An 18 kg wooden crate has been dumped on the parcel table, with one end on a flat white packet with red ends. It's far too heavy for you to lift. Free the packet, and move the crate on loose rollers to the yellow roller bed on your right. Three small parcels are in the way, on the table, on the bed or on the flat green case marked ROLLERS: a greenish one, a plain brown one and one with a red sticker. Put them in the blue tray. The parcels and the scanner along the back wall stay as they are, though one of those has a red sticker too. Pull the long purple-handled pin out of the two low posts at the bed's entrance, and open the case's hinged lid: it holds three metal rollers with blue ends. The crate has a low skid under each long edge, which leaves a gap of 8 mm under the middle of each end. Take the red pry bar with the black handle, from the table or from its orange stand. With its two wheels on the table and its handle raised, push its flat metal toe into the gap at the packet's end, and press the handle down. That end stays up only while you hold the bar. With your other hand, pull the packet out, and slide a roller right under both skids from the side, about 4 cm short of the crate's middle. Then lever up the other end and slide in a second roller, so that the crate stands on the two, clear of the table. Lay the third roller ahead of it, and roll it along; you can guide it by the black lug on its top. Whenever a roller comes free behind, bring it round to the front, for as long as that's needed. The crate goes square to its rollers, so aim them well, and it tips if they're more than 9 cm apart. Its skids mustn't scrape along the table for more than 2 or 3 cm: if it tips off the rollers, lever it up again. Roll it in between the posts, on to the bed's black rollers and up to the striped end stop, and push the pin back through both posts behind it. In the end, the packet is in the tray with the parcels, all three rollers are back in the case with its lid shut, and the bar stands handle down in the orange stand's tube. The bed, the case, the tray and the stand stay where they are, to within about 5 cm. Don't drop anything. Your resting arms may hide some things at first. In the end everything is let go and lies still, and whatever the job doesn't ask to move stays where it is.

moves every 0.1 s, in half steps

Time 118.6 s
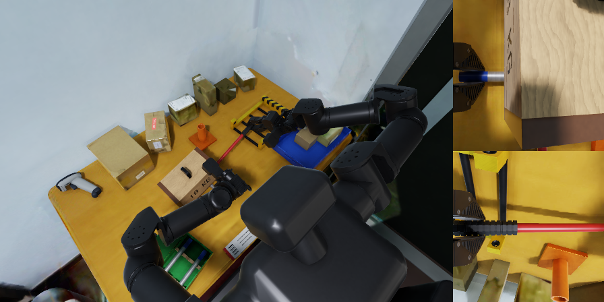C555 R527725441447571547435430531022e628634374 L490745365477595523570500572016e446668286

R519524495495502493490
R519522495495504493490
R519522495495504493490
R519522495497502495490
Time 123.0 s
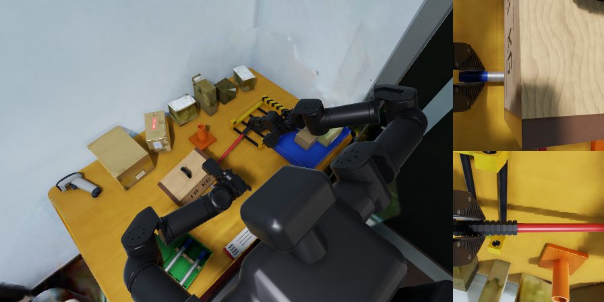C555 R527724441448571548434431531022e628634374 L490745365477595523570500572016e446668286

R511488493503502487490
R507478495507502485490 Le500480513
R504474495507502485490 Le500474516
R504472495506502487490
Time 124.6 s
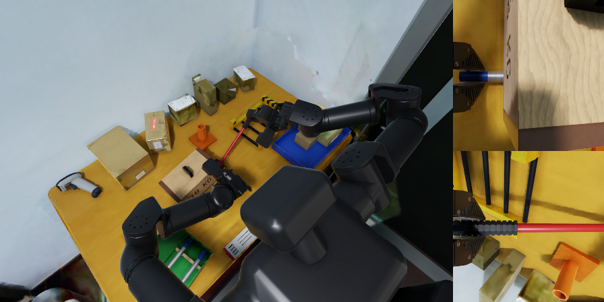C555 R527706439467571563419445519022e628633374 L490746365477595523570500572020e445660290

R521490528 L502496501500502500512
R523488526503500500490 L500500497500500500505
R521468509507490498490 L502488494
R519450495509484495490 L508474491
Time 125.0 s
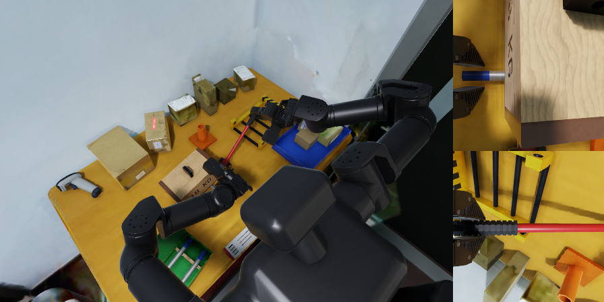C555 R531704441465570562417446514022e631627371 L490744365476594523570500572028e445659290

R516434477511476493490 L509450482499504502500
R510424465512468494490 L508434471499510502500e476452498
R501440457505466497490 L496438461499524504527e460438483
R492460452497468497490e514444467 L480452451501534508527
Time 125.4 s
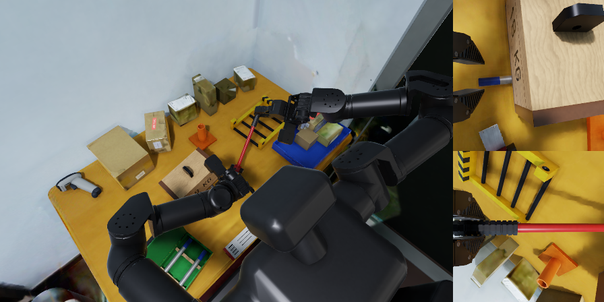C555 R532693431453569555415449492022e637616363 L491732358477594525578502563042e439650288

R480482448489468501490e503464484 L474462443498536509519
R476498447483468502490 L475460444498538509507
R473506447480470502490 L474458446498538509500e458424456
R469504449482470503490 L474460446500538510500e465420454
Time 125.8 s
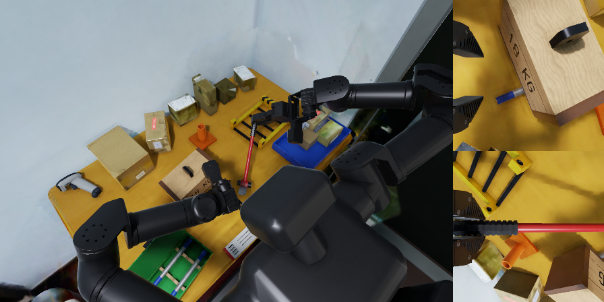C555 R527694418442575532419446479022e636613363 L486724347479593530592508539055e429637278

R467504445482468503490 L471458446500538510500
R467504442482468503490 L473460445500536510500
R465504444481468505490 L473460447500536510500
R464506443479468504490 L477464448498538509500
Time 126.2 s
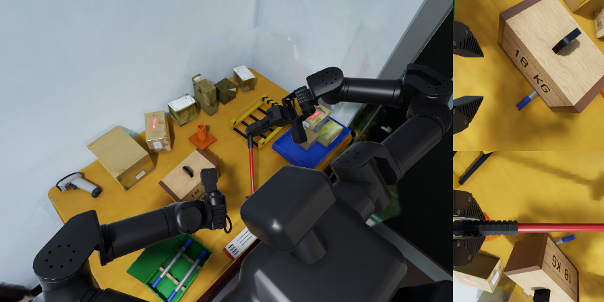C555 R521697404436577505426441468022e632620369 L481716336482592535598515512055e424625266

R463504444481470505490 L479466460502536510500
R461502443481470505490 L482470465505536509500
R463504444482472503490 L489478473505536507500
R457502445483474505490 L489484481507536508500
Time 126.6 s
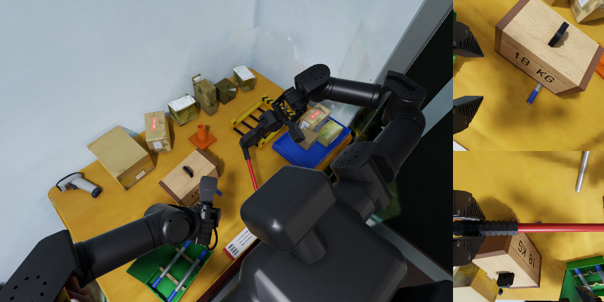C555 R514700391437575481435435461022e625633377 L478710330488589543597521485055e421619254

R454500445489476504490 L493488489508536509500
R450496447492478504490 L499492492508536506500
R450494447493482502490 L501492493509536505500e490516456
R449496446496484502490 L498492493509536505500e489522453
